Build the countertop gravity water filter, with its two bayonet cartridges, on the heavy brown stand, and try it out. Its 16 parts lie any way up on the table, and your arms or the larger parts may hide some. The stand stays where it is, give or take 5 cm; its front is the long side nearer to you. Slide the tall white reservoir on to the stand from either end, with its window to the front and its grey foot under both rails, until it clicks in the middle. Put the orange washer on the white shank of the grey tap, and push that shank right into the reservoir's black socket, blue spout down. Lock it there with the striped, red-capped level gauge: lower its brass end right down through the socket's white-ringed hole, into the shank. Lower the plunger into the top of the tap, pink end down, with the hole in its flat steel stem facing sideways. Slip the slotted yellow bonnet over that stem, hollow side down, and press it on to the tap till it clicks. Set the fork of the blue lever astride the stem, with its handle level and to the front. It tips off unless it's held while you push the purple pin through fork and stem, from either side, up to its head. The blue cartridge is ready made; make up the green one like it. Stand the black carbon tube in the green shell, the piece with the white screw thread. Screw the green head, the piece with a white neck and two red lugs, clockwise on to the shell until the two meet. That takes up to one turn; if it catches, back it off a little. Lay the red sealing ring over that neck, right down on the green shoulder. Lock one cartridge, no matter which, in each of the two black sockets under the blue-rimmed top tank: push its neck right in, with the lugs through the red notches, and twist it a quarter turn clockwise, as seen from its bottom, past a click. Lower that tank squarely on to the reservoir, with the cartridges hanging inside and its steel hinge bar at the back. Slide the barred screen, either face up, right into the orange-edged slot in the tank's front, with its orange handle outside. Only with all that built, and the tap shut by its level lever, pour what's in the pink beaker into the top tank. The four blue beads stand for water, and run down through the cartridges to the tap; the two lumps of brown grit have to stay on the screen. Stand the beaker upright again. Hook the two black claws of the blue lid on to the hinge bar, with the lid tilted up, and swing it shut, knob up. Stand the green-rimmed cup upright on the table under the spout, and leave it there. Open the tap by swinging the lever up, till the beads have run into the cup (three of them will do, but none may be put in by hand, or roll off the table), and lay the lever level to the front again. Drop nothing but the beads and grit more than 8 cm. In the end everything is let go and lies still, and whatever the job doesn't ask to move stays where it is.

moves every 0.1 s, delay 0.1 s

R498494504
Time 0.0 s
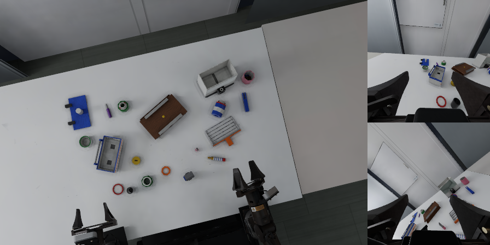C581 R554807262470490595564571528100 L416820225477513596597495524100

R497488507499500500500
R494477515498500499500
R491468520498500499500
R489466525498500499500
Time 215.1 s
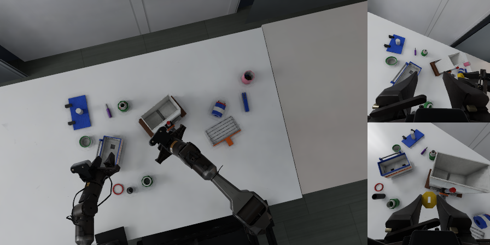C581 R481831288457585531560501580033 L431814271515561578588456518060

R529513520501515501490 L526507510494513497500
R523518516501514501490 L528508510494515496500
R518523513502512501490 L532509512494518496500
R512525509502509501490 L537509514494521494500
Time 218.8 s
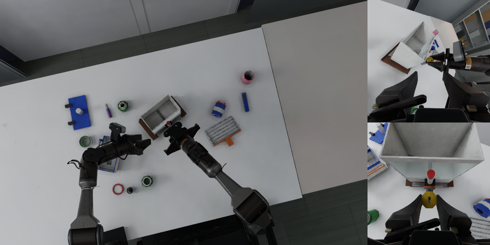C581 R492845295465584542577500564033 L465823287576555535565433464060

R500508502
R500506502
R500503501
hold
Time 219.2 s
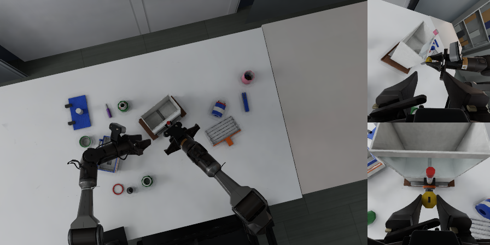C581 R492848296465584542577500564033 L465823287576555535565433465060

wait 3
R500501500
R500502500
R500504500
R500505500
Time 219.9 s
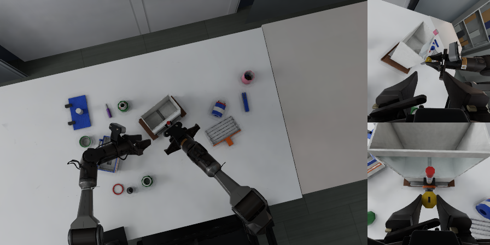C581 R492848296465584542577500564033 L465823287576555535565433464060

R500505500
R500504500
R500504500
R500504500
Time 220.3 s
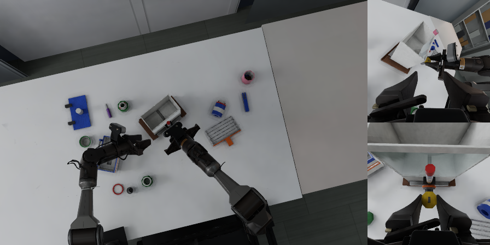C581 R492850296465584542577500564033 L465823287576555535565433464060

R500504500
R500503500
hold
hold
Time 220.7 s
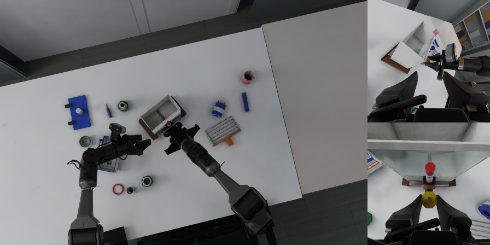C581 R492851296465583542577500563033 L465823287576555535565433464060

hold
R500504500
R500506499
R500507499
R500509500
R500510500
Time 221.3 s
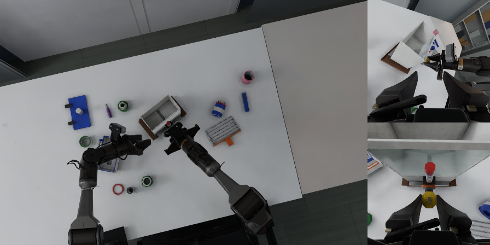C581 R492851296464583543577501563033 L465823287576555535565433464060

R499511500
R499510500
R500507500
R500502500
